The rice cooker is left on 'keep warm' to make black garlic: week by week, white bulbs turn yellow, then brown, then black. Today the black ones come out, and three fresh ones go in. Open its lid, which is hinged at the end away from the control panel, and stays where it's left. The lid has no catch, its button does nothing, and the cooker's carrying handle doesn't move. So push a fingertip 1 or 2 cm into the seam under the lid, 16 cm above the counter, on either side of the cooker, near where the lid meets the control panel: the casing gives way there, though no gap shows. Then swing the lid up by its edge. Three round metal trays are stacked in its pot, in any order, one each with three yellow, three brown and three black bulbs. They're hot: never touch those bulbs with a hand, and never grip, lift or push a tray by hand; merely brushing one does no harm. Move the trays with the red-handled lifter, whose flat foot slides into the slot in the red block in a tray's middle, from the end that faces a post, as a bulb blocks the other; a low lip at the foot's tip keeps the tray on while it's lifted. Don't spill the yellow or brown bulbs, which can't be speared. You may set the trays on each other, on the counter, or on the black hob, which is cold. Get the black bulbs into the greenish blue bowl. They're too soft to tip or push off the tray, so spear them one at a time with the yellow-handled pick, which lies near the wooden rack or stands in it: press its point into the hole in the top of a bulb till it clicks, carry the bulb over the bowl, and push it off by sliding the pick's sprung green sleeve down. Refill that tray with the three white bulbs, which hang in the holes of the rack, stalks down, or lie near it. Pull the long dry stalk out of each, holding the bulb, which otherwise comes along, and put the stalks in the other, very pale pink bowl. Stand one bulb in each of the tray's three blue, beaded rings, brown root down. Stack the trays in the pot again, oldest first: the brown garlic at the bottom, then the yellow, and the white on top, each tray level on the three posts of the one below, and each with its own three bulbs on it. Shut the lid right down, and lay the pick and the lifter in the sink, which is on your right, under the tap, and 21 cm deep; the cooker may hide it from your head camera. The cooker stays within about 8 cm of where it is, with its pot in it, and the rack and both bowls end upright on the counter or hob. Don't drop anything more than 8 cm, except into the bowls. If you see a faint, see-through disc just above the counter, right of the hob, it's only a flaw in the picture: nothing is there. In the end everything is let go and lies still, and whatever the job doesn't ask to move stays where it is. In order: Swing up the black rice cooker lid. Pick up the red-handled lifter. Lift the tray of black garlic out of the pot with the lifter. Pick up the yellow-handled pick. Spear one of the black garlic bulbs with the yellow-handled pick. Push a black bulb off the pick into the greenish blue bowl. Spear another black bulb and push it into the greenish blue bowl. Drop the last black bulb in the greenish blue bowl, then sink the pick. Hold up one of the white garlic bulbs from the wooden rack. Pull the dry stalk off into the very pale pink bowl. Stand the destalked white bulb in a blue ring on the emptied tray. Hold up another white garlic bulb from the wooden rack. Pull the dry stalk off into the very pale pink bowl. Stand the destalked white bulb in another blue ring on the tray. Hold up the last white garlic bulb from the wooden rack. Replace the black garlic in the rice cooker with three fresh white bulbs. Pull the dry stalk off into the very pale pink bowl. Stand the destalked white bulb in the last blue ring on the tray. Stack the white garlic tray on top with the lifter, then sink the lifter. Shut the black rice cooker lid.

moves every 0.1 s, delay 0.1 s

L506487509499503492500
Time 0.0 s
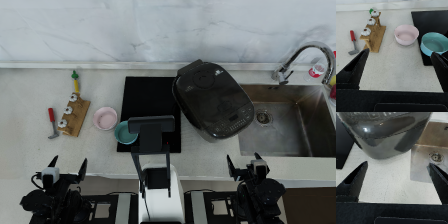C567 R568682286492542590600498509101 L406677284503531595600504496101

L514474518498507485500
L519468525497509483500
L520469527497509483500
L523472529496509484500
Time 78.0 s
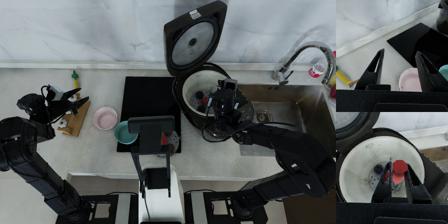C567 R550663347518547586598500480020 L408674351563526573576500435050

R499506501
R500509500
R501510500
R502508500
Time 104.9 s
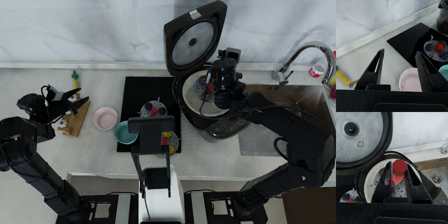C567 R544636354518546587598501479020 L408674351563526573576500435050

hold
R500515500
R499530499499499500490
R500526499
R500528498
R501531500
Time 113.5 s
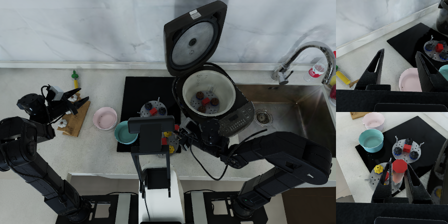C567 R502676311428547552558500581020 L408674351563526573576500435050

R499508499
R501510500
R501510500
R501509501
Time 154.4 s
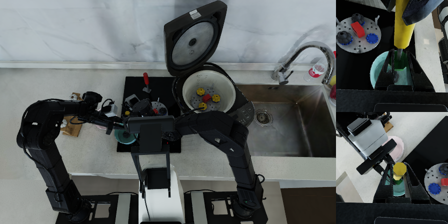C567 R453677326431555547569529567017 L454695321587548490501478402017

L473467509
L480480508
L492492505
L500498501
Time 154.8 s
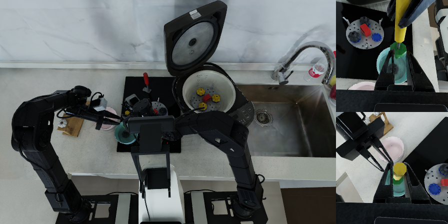C567 R453677327431554547569529567017 L446686323587549491501480402017

hold
hold
R505500515503500497490
R509500529505500494490
R513500540506501493490
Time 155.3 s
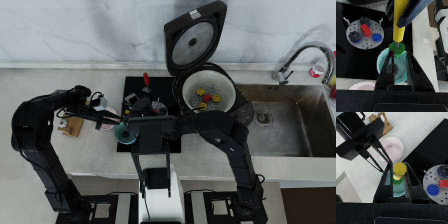C567 R453676329432555548569526568017 L446686323587549491501480402017

R509501526503501496490
R508502525503501496490
R508502529504500494490
R511501536505501493490
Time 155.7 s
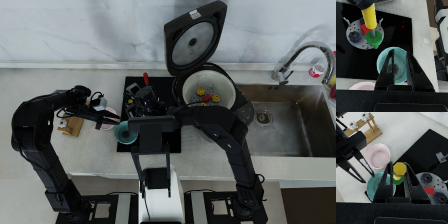C567 R456675340435556552570517569017 L446686323587549491501480402017

R511500537505501494490
R510500533505501495490
R509501528504501495490
R507502522503500495490
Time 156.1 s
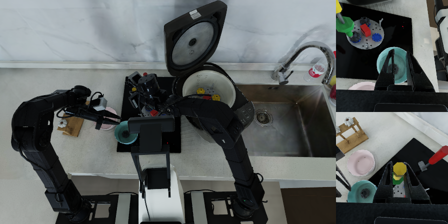C567 R460674354440556557572507569017 L446686323587549491501480402017

R504502514502500497490
R504508510
R503512507
R503514506500500498490
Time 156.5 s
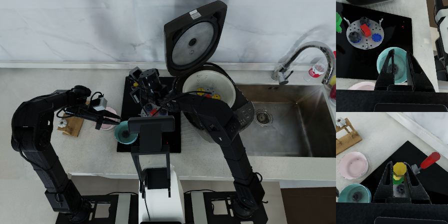C567 R461674359441556559572503569017 L446686323587549491501480402017

R503513505
R502512504501500498490
R503512504
R503512504
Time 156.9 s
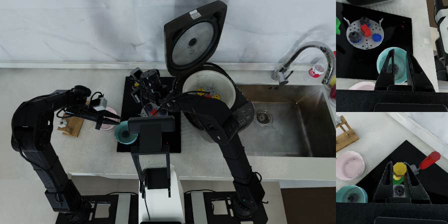C567 R461677360442556559572502569017 L446686323587549491501480402017

R503511504
R502507503
R502505501
R502504501
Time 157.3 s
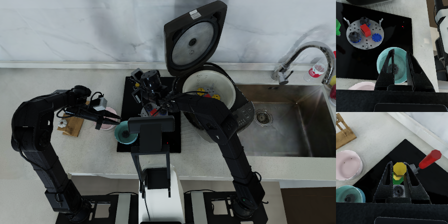C567 R461680361442556559572501569017 L446686323587549491501480402017

R502503501
R501503501
R501503500
R501503500
hold
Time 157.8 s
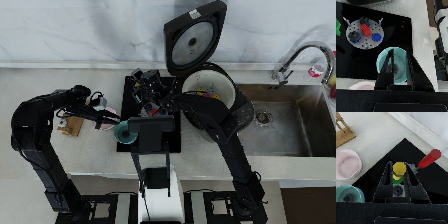C567 R462680361442556559572501569017 L446686323587549491501480402017

hold
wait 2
R506502494
R513504488
R519504485500499499490
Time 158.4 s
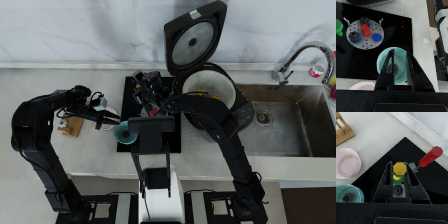C567 R463682360443557559572501569017 L446686323587549491501480402017

R520502486
R513500492
R505505496
R501508500
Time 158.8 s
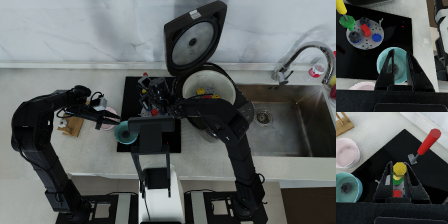C567 R469684356443557559572500570017 L446686323587549491501480402017

R501510500
R501512500
R501512499499500499490
R502510499
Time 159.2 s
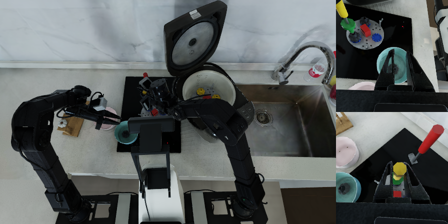C567 R469687356442557559572500570017 L446686323587549491501480402017

R502507499499500498490
R502509498498500498490
R502511497498500498490
R503514496498500497490
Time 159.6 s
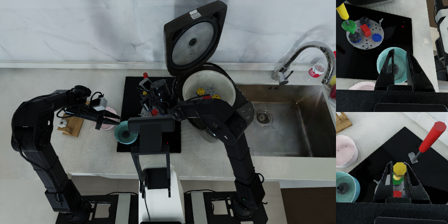C567 R469688356442556559572500570017 L446686323587549491501480402017

R503514496497500497490
R502513496497500497490
R503513496497500497490
R502511497497500498490
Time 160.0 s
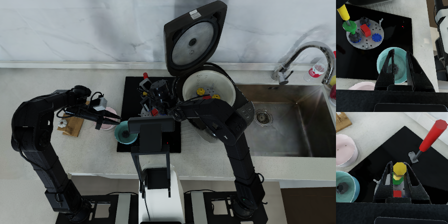C567 R469689356443557559571500570017 L446686323587549491501480402017

R502507498
R502507498
R502506498
R502506498
R502506498
R501506498
R501506498
R499499498500499499490
R496493498501499501490
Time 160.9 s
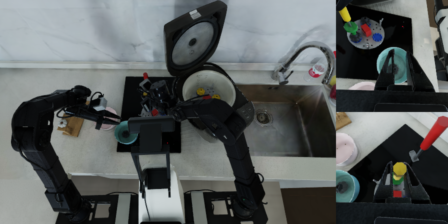C567 R469690356443558558571500570017 L446686323587549491501480402017

R496481499
R495469501502500503490
R488456493502501506490
R479447486501501510490
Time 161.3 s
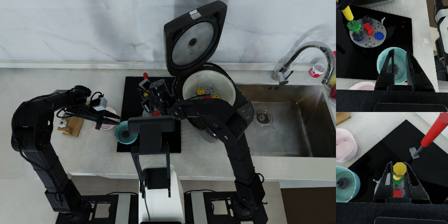C567 R470689354445562556571500570017 L446686323587549491501480402017

R473448478501499513490
R474456475500499513490
R477464473499500512490
R483471482501500509490
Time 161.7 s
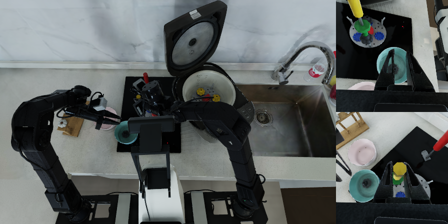C567 R463678344439559553571511569017 L446686323587549491501480402017

R484476480500500509490
R484478477498501510490
R482478474498499510490
R484477480499499510490
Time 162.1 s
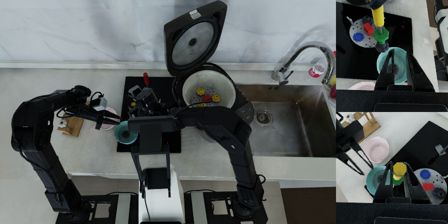C567 R458676334437560549571519568017 L446686323587549491501480402017

R489478490501500509490
R490483495502501508490
R491488496502501507490
R491490496502500507490
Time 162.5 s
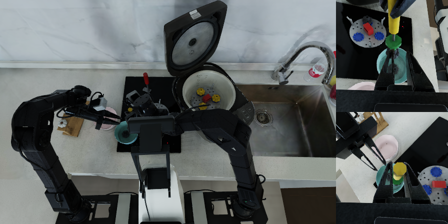C567 R456676329434558547569524568017 L446686323587549491501480402017

R491491497501500506490
R492490498501501506490
R491488498502501506490
R491488498502500507490
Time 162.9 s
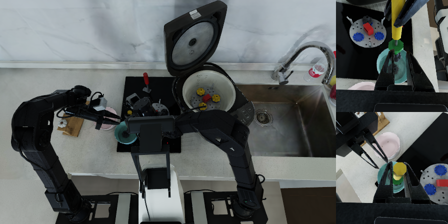C567 R455679327434559546570526567017 L446686323587549491501480402017

R491488498502500507490
R493486500502501506490
R494484501502501506490
R494482502503500506490
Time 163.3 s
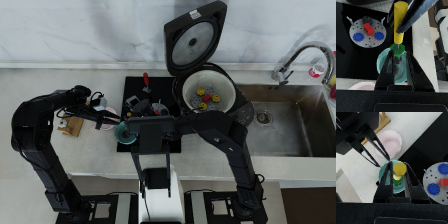C567 R454681326433559546569527567017 L446686323587549491501480402017

R494482502503500505490
R494482503503500505490
R494482503503500506490
R496485503502501505490
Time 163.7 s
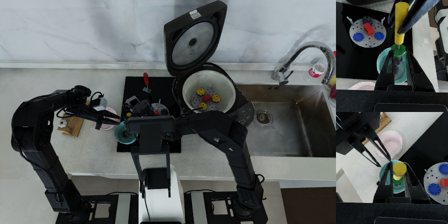C567 R454680326432557546569528567017 L446686323587549491501480402017

R498490501501500503490
R499494500
R499497501
R499498501
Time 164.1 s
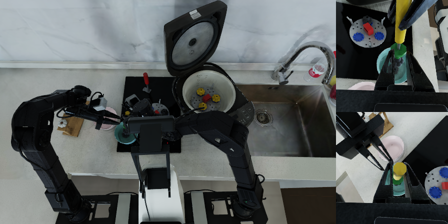C567 R453677326431555547568529567017 L446686323587549491501480402017

hold
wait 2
L509504498
L519508496499500501500
L524510492
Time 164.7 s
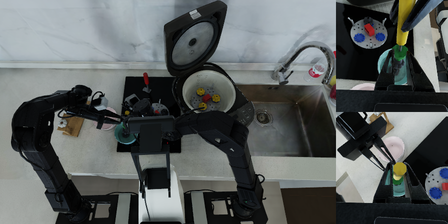C567 R453677327430554547568529567017 L448687324587549492502480402017

L523511492
L512514494
L501516495501501499500
L495519495
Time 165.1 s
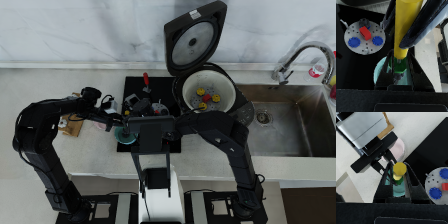C567 R453677327430554547568529567017 L455691322587549491501481402017

L494521495
L495503499
L494486503
R501498500 L483474507
